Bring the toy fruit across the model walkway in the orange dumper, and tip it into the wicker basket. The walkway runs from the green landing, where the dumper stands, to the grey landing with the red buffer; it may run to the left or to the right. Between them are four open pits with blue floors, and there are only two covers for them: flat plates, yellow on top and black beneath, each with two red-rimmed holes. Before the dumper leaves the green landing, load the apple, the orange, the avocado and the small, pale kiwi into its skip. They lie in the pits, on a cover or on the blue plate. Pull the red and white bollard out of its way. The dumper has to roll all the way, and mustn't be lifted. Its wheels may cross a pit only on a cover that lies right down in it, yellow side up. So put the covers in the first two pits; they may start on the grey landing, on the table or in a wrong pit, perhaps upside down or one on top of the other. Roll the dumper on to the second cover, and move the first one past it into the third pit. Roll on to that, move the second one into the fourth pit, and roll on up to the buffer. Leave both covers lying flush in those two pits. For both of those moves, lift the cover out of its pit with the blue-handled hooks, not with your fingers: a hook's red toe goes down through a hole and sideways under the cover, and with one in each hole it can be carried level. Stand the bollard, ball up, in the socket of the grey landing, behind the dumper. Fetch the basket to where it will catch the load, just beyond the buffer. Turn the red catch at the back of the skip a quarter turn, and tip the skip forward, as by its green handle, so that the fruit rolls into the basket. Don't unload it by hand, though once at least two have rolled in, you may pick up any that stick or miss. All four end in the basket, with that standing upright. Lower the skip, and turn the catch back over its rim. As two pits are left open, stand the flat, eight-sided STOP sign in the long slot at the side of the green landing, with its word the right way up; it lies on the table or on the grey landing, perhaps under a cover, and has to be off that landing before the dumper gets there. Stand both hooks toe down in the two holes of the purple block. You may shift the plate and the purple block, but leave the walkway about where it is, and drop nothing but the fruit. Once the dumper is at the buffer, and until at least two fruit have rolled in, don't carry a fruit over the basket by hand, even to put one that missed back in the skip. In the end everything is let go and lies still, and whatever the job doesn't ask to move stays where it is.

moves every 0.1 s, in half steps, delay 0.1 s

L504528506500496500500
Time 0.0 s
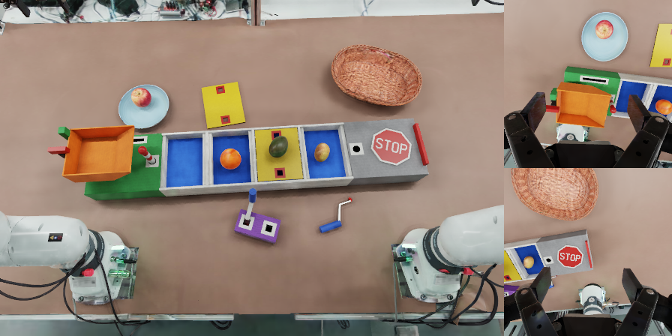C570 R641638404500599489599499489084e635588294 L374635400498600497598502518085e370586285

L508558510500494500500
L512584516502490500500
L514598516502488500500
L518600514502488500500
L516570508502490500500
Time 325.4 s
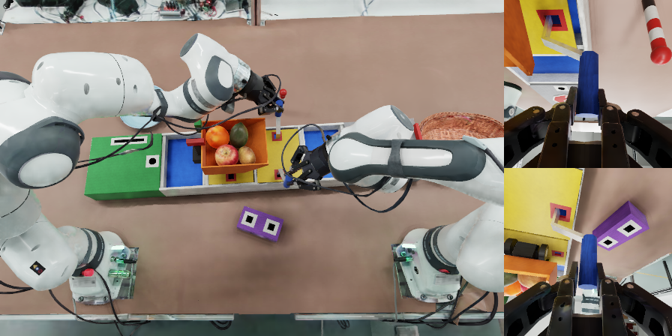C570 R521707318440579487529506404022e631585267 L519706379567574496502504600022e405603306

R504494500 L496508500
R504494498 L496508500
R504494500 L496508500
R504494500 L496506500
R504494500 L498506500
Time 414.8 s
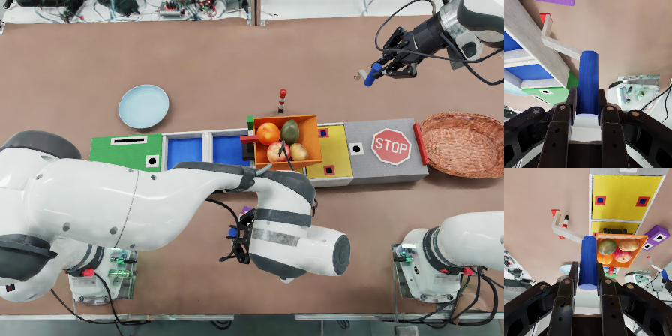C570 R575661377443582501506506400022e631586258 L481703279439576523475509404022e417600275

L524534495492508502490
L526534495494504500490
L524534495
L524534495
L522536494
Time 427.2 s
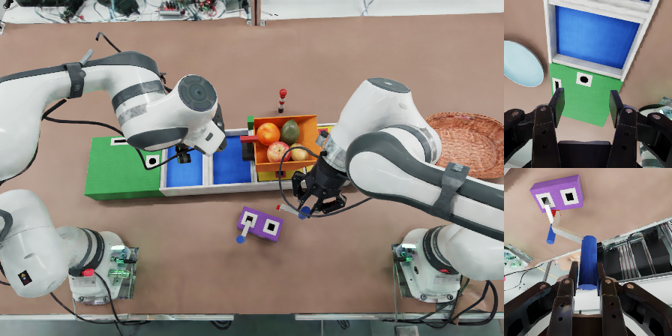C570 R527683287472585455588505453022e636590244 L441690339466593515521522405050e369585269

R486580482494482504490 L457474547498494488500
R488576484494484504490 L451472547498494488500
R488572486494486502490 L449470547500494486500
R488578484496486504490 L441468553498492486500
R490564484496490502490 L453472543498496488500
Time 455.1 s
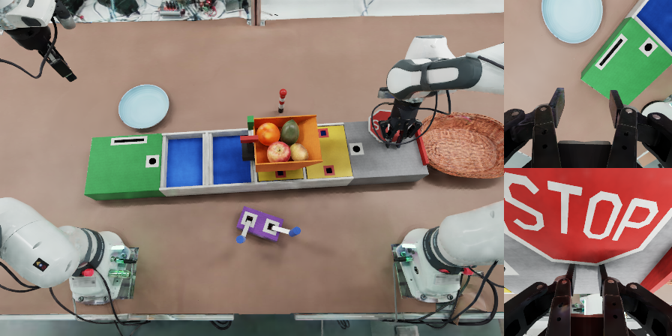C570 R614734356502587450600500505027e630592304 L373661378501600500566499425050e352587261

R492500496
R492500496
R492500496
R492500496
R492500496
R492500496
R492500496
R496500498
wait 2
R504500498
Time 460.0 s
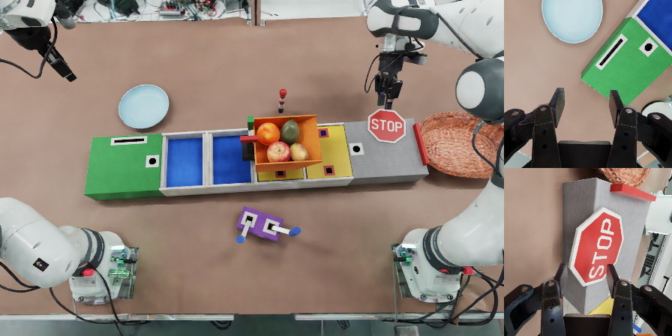C570 R610728391502571430510430429049e624619338 L373661378501600500566499425050e352587261

R516488516498508488500
R516484514498504490500
R516480510498502494500
R516476508
R516476508
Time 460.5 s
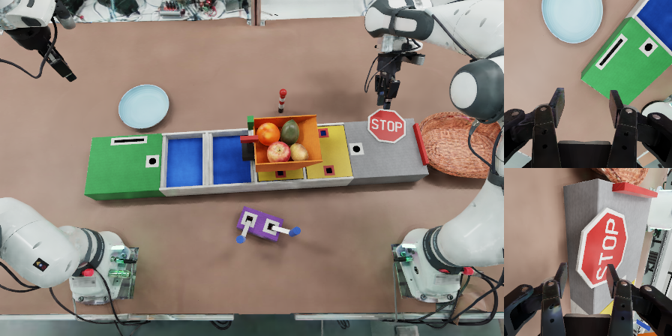C570 R610730392503571429506429429049e623621339 L373661378501600500566499425050e352587261

R514476506
R514476506
R514476506
R514476506
R514476506
R512480506
R510486504
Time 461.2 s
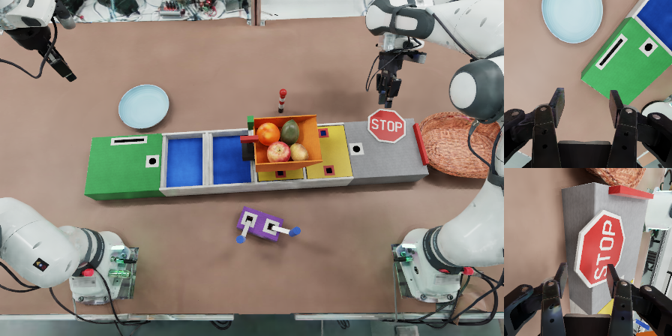C570 R611728393503570429505429430049e623622339 L373661378501600500566499425050e352587261

R506494502
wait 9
R502500500e500500500
R502500506e500504502
R502500508e500506504
R502500508e500506504
R502500508
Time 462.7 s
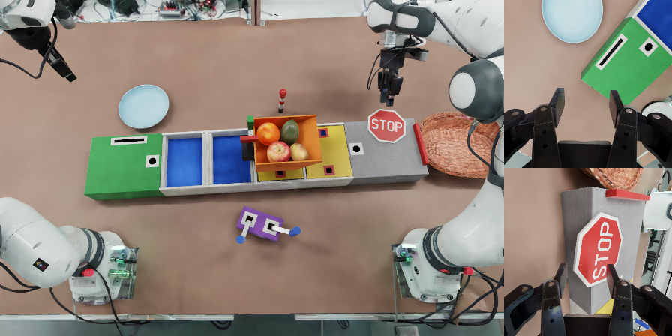C570 R611727393503570429504429430049e623622339 L373661378501600500566499425050e352587261

R502500506
R502500506
R502500506
R502500504
R502498504
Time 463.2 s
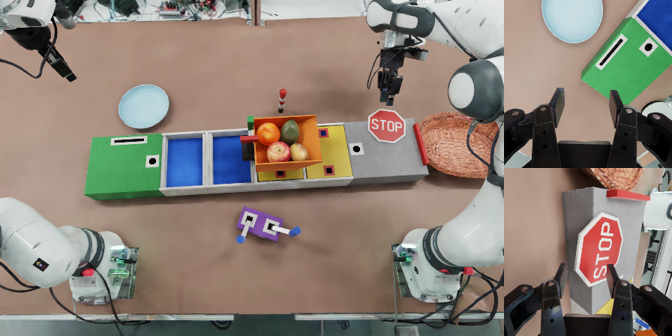C570 R611727394503570429504429430049e623622340 L373661378501600500566499425050e352587261

hold
hold
hold
hold
hold
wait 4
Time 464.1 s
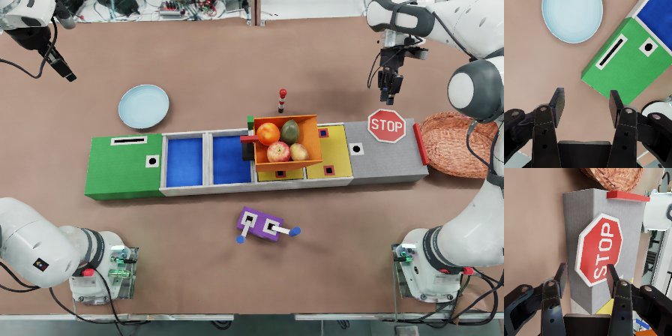C570 R612727394504570429504429430049e623622340 L373661378501600500566499425050e352587261

R498512484
R497522472
R497524470
R497528466
R499528466
R499524468
R499516472
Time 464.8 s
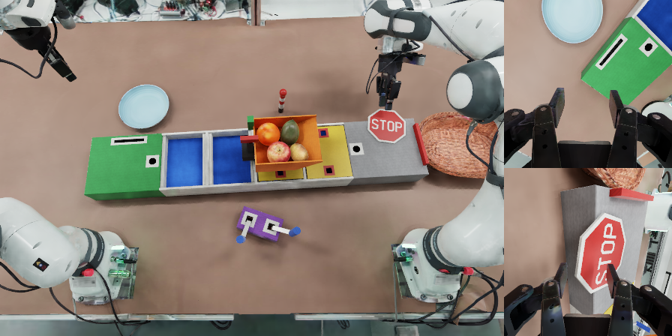C570 R611732391504569428504428431049e623623340 L373661378501600500566499425050e352587261

R499510474
R499508474
R499508472
R499508470
R499506470
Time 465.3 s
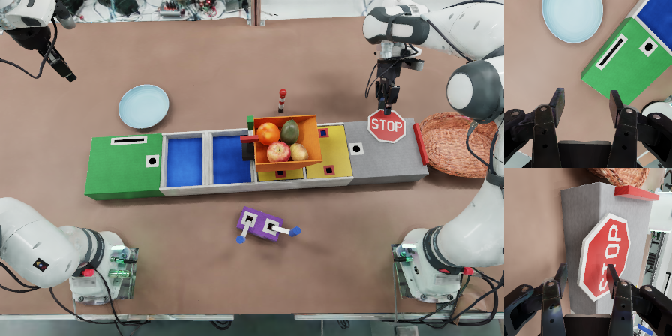C570 R612735389505569427504427431049e623623340 L373661378501600500566499425050e352587261

R499500474
R498496478
R498492480
R498490482506500502500
R498490482506500502500
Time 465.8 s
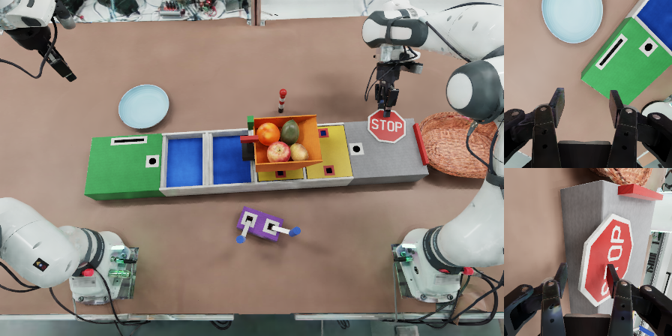C570 R612736388505569427504427431049e623622339 L373661378501600500566499425050e352587261

R498490482
R498490482
R498490482
R498490478
R499492476
R501498476
R500506478
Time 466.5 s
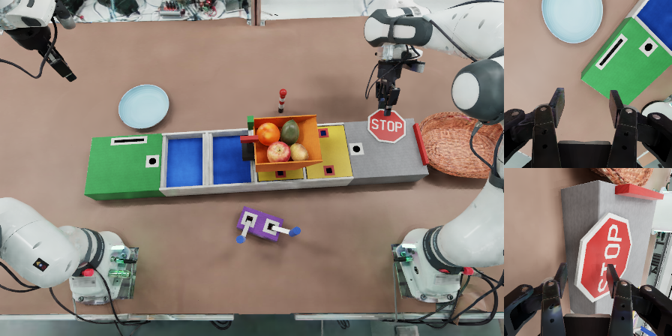C570 R611734388504572430504430429049e623619337 L373661378501600500566499425050e352587261

R500510480
R500512482
R500510484
R500506492
R500502496
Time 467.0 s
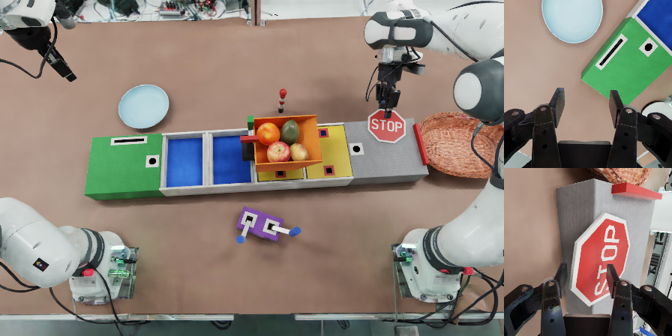C570 R612735386504571429504429429049e623618337 L373661378501600500566499425050e352587261

hold
hold
R498500498498500500460
R498500498498500500460
R498500498498500500460
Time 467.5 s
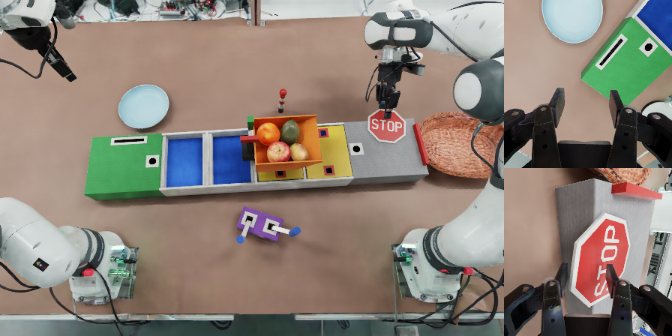C570 R612735386504571429504429429031e623618337 L373661378501600500566499425050e352587261

R500500498498500500468
R500502500498500500474
R500504500498500500475
R500504500498500500475
R500506498
R500506498
R500506500
R500506500
R500506500
R500506500
R500506500
R500506500
R500506500
R500506500
R500506502
R500506502
R500506502
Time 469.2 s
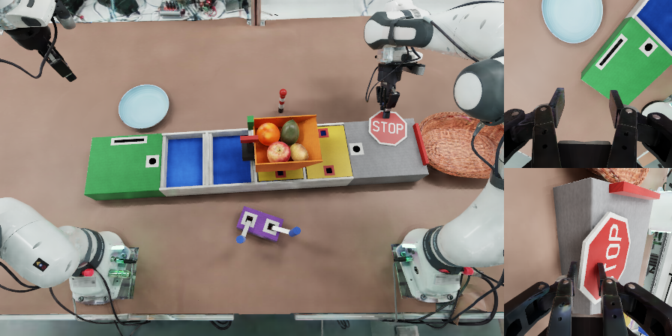C570 R611734385504570429504429430024e623618336 L373661378501600500566499425050e352587261

R500506502
R500506502
R502506502
R502506502
R502482502
R500456504
R500430504
R500408506
R502396506504502500478
R502392508506502500482
R502392508506502500485
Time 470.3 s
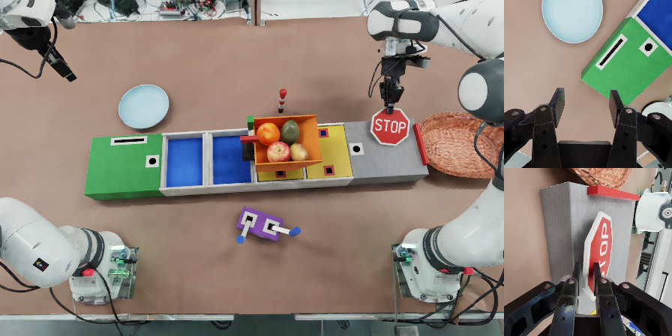C570 R611722385505568427505427432012e623615334 L373661378501600500566499425050e352587261

R502392508506502500488
R502396508506502500491
R502398508504502500494
R504422502502502500494
R504444500502502500494
